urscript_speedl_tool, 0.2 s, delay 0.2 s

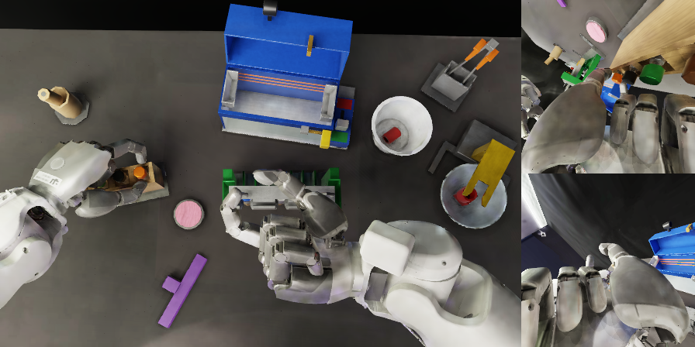R -17 540 75, -57 -43 70, 78 -2 62, 21, tips -51 -72 198, -48 -99 197, -29 -70 100, -9 -76 95, 9 -85 85. L -197 772 130, 56 82 9, -6 -7 100, 28, tips -46 78 194, -44 113 193, -23 78 97, -4 79 90, 17 85 83. Camera 866, -1 99 16, 100 1 0

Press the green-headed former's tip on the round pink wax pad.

speedl(in_tool([0.000, 0.000, 0.000, 0.00, 0.00, 0.00]), a=5) # right
rq_move(191) # right
set_thumb([0.000, 0.000, 0.000]) # right
set_index([0.000, 0.000, 0.000]) # right
set_middle([0.000, 0.000, 0.000]) # right
set_ring([0.000, 0.000, 0.000]) # right
set_little([0.000, 0.000, 0.000]) # right
speedl(in_tool([-0.023, 0.005, -0.037, 0.00, 0.00, 0.00]), a=5) # left
rq_move(177) # left
set_thumb([0.000, 0.000, 0.000]) # left
set_index([0.000, 0.000, 0.000]) # left
set_middle([0.000, 0.000, 0.000]) # left
set_ring([0.000, 0.000, 0.000]) # left
set_little([0.000, 0.000, 0.000]) # left
